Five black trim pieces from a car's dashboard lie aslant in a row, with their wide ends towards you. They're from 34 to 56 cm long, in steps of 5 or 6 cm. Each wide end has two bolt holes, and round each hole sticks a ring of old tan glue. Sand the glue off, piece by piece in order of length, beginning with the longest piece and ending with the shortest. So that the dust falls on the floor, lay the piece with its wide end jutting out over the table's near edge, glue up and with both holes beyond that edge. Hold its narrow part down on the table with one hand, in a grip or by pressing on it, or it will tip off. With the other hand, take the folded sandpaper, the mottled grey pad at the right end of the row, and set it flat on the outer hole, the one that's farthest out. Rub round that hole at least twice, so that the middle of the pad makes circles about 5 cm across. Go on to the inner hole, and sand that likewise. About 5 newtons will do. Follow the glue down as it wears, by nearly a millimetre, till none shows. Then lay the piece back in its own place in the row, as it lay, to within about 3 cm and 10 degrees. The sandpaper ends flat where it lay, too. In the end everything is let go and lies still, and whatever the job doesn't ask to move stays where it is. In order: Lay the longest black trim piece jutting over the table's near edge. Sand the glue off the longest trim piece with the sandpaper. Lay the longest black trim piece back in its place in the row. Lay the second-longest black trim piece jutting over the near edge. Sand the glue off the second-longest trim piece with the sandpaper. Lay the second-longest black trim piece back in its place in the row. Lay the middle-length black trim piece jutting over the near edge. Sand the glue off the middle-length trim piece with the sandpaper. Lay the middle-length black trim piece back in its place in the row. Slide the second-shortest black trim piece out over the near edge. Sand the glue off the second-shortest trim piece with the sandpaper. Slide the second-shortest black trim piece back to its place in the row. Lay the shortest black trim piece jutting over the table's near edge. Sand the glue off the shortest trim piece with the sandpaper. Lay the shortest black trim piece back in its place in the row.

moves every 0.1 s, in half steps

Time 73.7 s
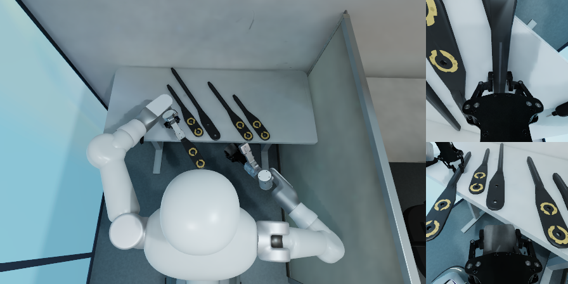C568 R528789361447543573581499559058e612747252 L453798397505599513416511446024e415701324

R368488452502480504490
R372488454502482502490
R372486456502482502490
R372488456502482504490
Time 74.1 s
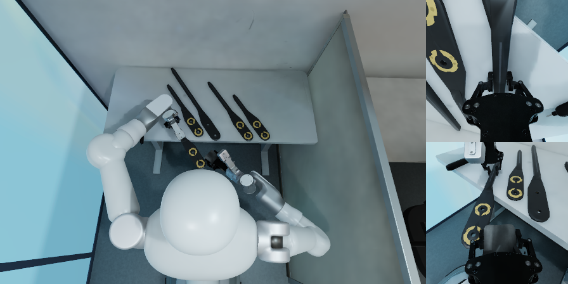C568 R498789350436542564571500571058e603758257 L453798397505599513416511446024e415701324

R396494465502486504490
R421502472502488502490
R459516490
R486524499e486512495
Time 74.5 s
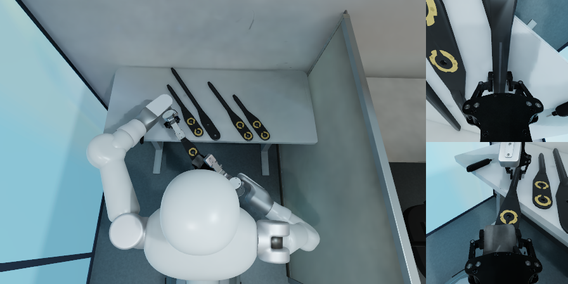C568 R485792345431541560566500576058e596764260 L453798397505599513416511447024e415701324

R500516502e494506490
hold
R500492504
R500492504
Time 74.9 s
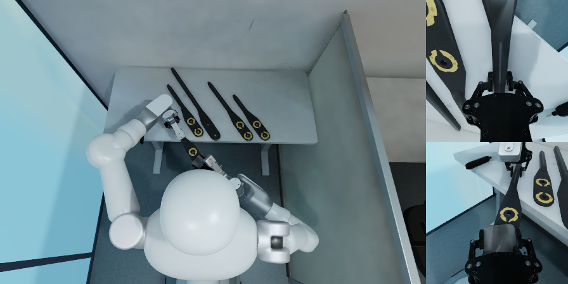C568 R485793345431541560566500575058e595764259 L453798397505599513416511447024e415701324

R500494502
R500496502
hold
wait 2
R500504504
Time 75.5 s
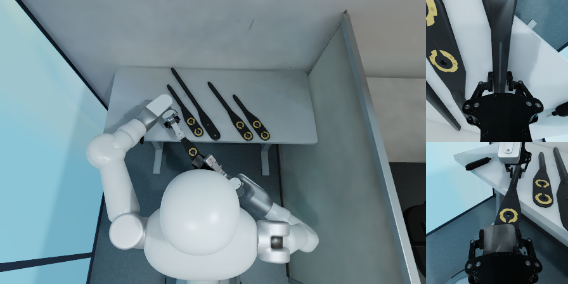C568 R485793345431541560566500575058e595764259 L453798397505599513416511447024e415701324

R500510506
R500514506
R500514502
R500512500
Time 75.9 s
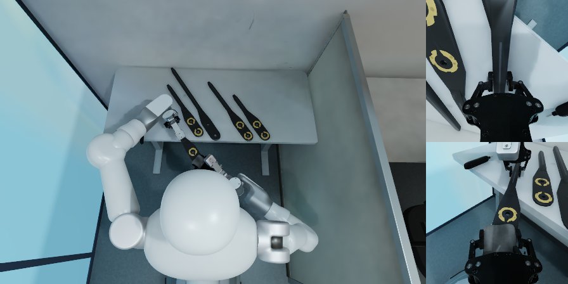C568 R485795346431541560566500575058e595764259 L453798397505599513416511447024e415701324

R500512500
R504508500
R508508502
R504508508
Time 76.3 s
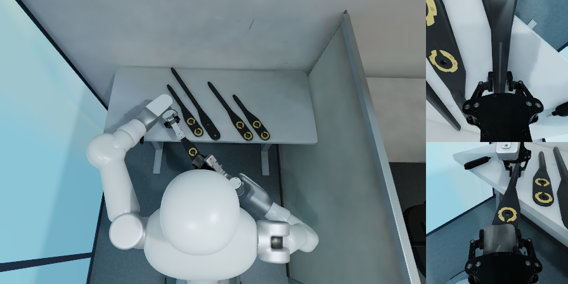C568 R485795346431540560565500576058e595764259 L452798397505599513416511446024e415701324

R499508514
R489508513
R480508505
R477508487
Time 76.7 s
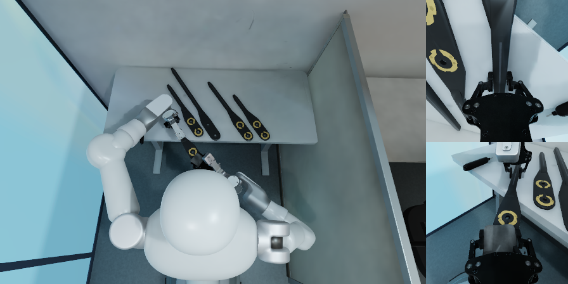C568 R483795348431540560566500575058e592766260 L452798397504599513416511447024e415701324

R477508475
R488510461
R502510452
R526510463
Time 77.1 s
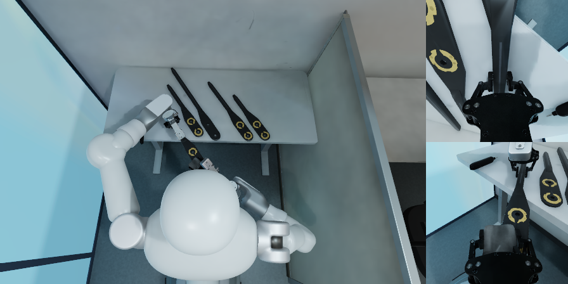C568 R481795342431540560566500575058e593766257 L452798397505599513416511447024e415701324

R541510474
R548510496
R547508512
R540508532
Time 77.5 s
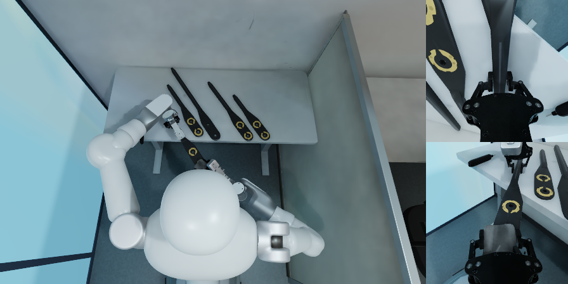C568 R488795340430540560565500576058e599762255 L452798397504599513416511446024e415701324

R528506545
R510506550
R492506548
R474506535
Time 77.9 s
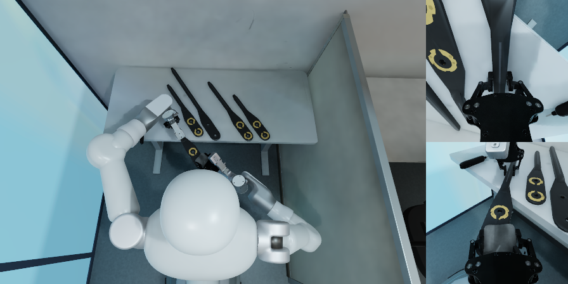C568 R489795350431540560566500576058e596763260 L452798397504599513416511446024e415701324

R463508524
R458508502
R457508486
R466508466
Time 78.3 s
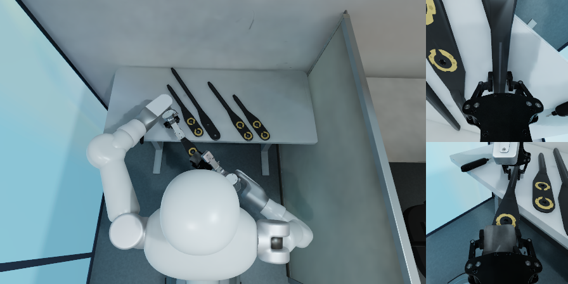C568 R481795350431540561566499575058e591766262 L452798397504599513416511446024e415701324

R478508453
R498510448
R514510451e518494461
R534510464
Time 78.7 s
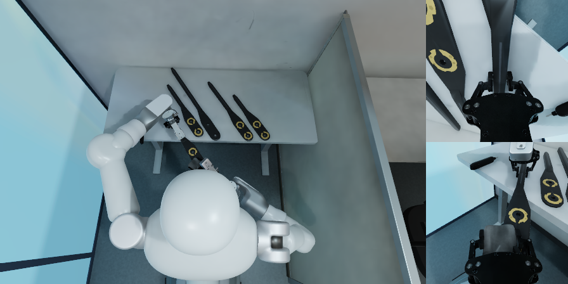C568 R481795342431540560566500575058e593766257 L452798397504599513416511446025e415701324

R545510474
R550508496
R549508512
R538508532
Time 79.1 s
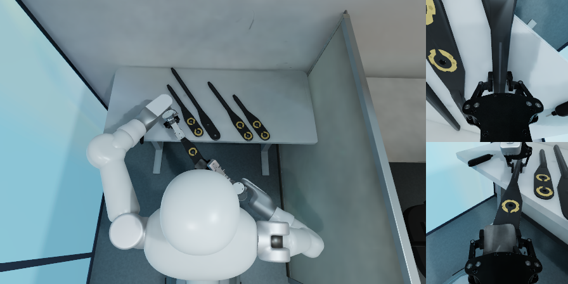C568 R489795341430540560565500576058e598762254 L452798397504599513416511446024e415701324

R526506543
R508506552
R494506550
R474506535
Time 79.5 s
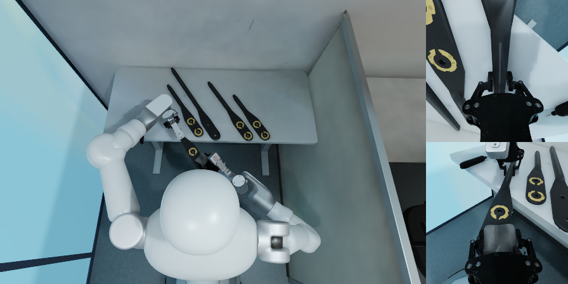C568 R489795350431540560566500576058e596763259 L452798397504599513416511446024e415701324

R463508524
R456508502
R457508486
R468508465
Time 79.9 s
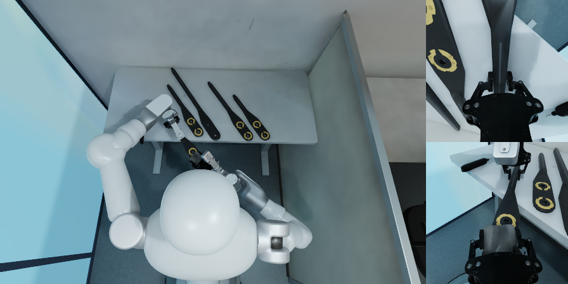C568 R481795350431540561566499575058e590767261 L452798397504599513416511446024e415701324

R478510453
R498510450
R514510451
R534510464
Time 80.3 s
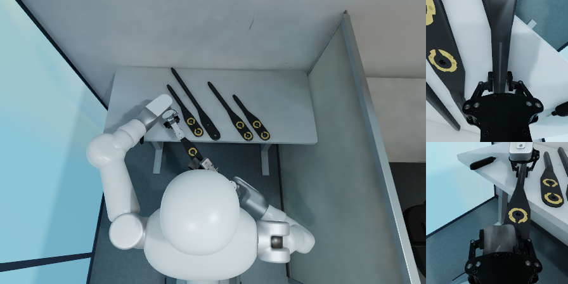C568 R481795342431540560566500575058e592766257 L452798397504599513416511446025e415701324

R545508474
R550508496
R549508512
R538506532
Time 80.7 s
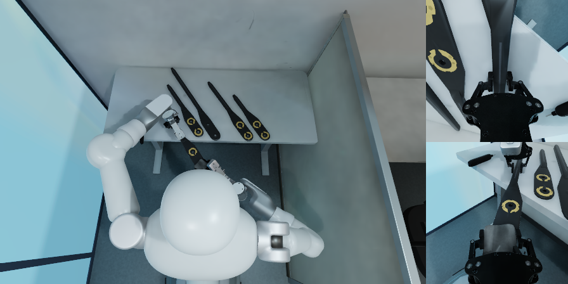C568 R489795341430540560565501576058e598762255 L452798397504599513416511446024e415701324

R528506545
R508506550
R492508548e471520523
R491508528
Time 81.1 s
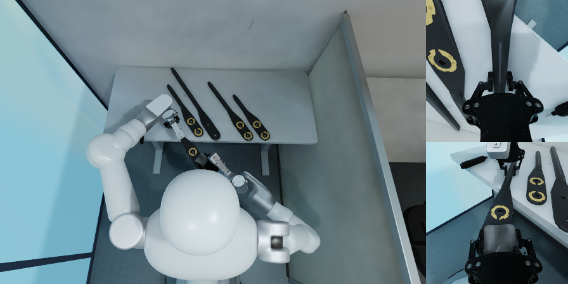C568 R489795349430540560565500576058e596763258 L452798397504599513416511446025e415701324

R503508512
R506510504
R506508504
R506508504
R506508504
R504508502
R504508502
R504508502
R504508502
R504508502
R504508502
R504508502
R498498508
R491488514
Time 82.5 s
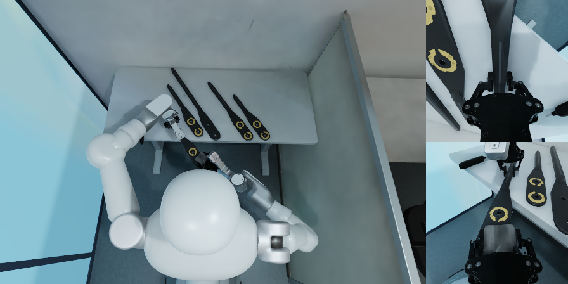C568 R488795351431541560565500576058e594765260 L452798397504599513416511446024e415701324

R462490536
R434492553
R430492551
R440492547
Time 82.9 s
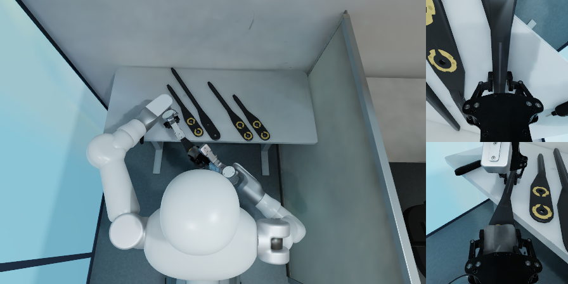C568 R478795360431541560566500575058e585769268 L452798397504599513416511446024e415701324

R465498528
R484502511
R496508502
R496508498
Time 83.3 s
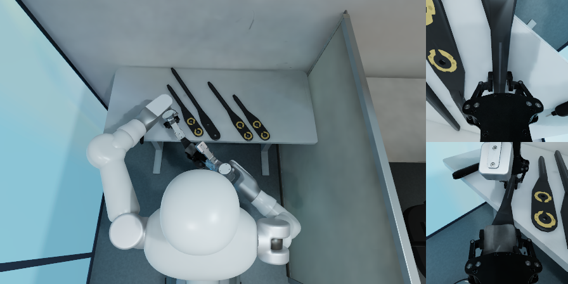C568 R475795363431540560566500575058e581770271 L452798397504599513416511446024e415701324

R500506502
R504506504
R512506499
R518506495
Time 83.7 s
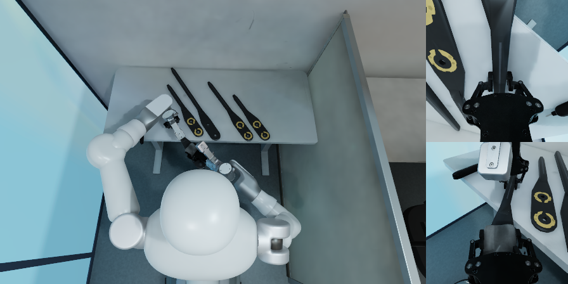C568 R476795363431540560566500575058e581769271 L452798397504599513416511446024e415701324

R517506485
R509506474
R492506468
R479506469
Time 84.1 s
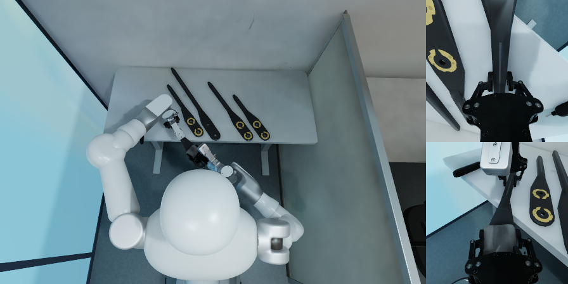C568 R477795360432540561567499575058e583769269 L452798397504599513416511446024e415701324

R463506476
R451504484
R458504510
R469504529
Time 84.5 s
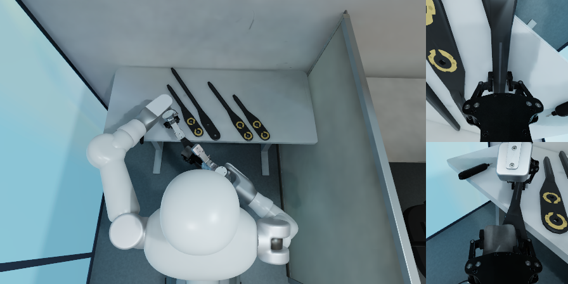C568 R470795359431540561566500575058e578771270 L452798397504599513416511446025e415701324

R490506541
R506506542
R528506537
R543506530
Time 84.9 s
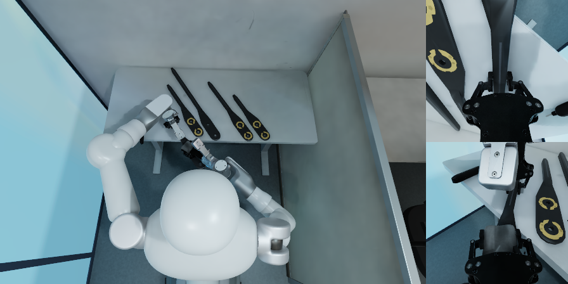C568 R471795367430540560565500576058e577770275 L452798397504599513416511446025e415701324

R553506512
R554506495
R543508472
R530508457
